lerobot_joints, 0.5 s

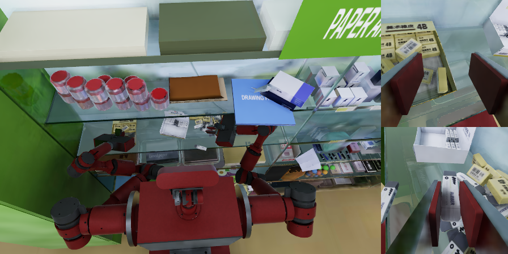R joints 134 -98 -75 -111 45 122 -46, 437 -132 60, 37 75 -54, 92 -36 13, 16. L joints 27 127 -107 -142 -144 -144 -138, 420 278 86, 72 -33 -62, -28 -94 17, 45. Camera -160 4 1051, 53 -3 -85, -6 -100 0
{"right_j1.pos": 134.4, "right_j2.pos": -98.1, "right_j3.pos": -74.8, "right_j4.pos": -111.3, "right_j5.pos": 45.3, "right_j6.pos": 122.3, "right_j7.pos": -45.6, "right_grip.pos": 17, "left_j1.pos": 27.3, "left_j2.pos": 127.0, "left_j3.pos": -106.9, "left_j4.pos": -141.6, "left_j5.pos": -144.3, "left_j6.pos": -144.0, "left_j7.pos": -137.7, "left_grip.pos": 49}

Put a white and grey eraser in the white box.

{"right_j1.pos": 131.4, "right_j2.pos": -100.8, "right_j3.pos": -74.6, "right_j4.pos": -118.5, "right_j5.pos": 40.6, "right_j6.pos": 119.3, "right_j7.pos": -40.2, "right_grip.pos": 1, "left_j1.pos": 27.3, "left_j2.pos": 127.0, "left_j3.pos": -106.9, "left_j4.pos": -141.6, "left_j5.pos": -144.3, "left_j6.pos": -144.0, "left_j7.pos": -137.7, "left_grip.pos": 49}
